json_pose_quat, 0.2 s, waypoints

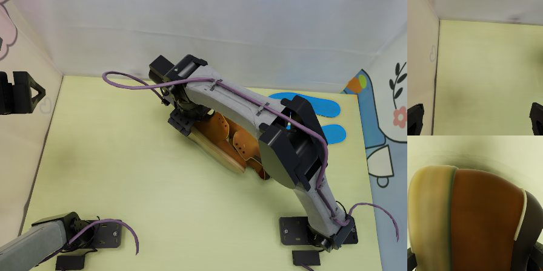R 308 17 59, 1 -5 -100, 75 -66 4, 72. L 272 345 313, 46 -3 -89, -3 -100 2, 89. Camera 55 -4 728, 29 -1 -96, -1 -100 1
{"right": {"position": [0.308, 0.017, 0.059], "rotation": [0.023, 0.910, 0.414, -0.006], "gripper": 0.072}, "left": {"position": [0.272, 0.345, 0.313], "rotation": [0.013, 0.971, -0.010, 0.238], "gripper": 0.089}}

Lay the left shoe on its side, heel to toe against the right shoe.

{"right": {"position": [0.308, 0.020, 0.059], "rotation": [0.022, 0.911, 0.411, -0.005], "gripper": 0.089}, "left": {"gripper": 0.090}}
